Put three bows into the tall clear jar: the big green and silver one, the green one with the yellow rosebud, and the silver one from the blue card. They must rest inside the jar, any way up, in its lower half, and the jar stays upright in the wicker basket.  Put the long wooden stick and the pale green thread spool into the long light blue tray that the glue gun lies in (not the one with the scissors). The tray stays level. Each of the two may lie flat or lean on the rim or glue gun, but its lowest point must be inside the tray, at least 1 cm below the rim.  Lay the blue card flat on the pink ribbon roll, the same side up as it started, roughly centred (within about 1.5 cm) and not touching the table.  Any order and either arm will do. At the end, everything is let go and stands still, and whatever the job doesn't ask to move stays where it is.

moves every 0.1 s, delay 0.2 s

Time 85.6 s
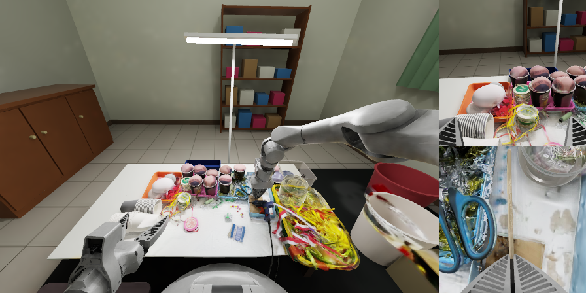C531 R550664391497598517600502505000e587541314 L440615328503535593600504496119e453565166 E500530

R501502502500500499510
R501502501
hold
hold
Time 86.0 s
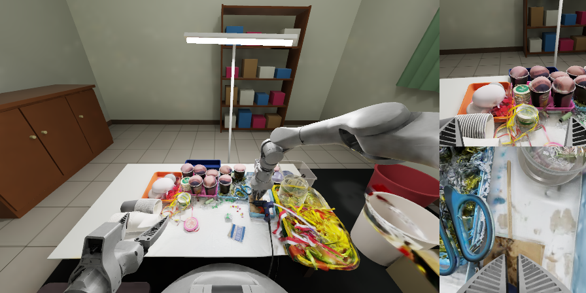C531 R551665391497599517600502505011e586542314 L440615328503535593600504496119e453565166 E500530

hold
R500479497
R500458493
R500445495
R501444496e522475491
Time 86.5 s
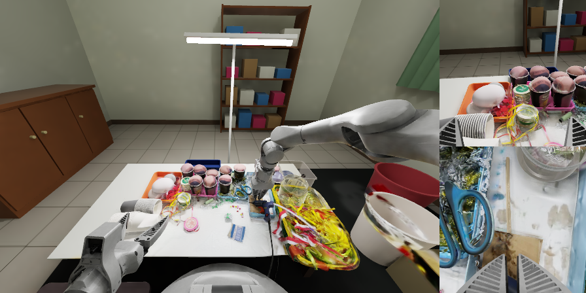C531 R551661389498599516600501505012e588540314 L440615328503536593600504496119e453565166 E500530

R500465500e515489493
R503491499
hold
hold
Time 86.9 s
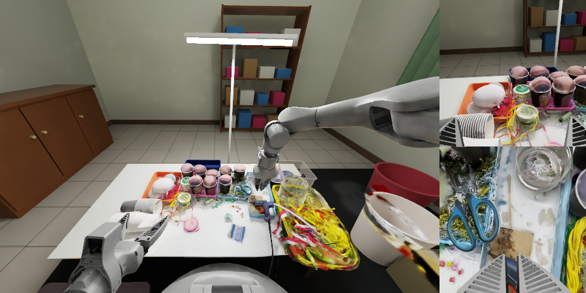C531 R551645387498599517600501505012e594531312 L440615328503535593600504496119e453565166 E500530

hold
hold
R485501499502495501540
R470502499503491502540
R465502501504490502540
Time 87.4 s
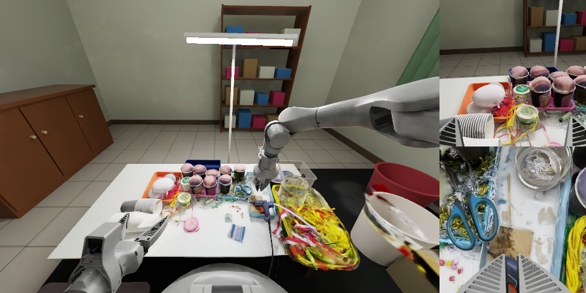C531 R550645387497599517600501506021e594531312 L440615328503535593600504496119e453565166 E500530

R465503500504490501523
R463505498504490501512
R463505498504490501500e491511504
R463505498503490501500e490513504
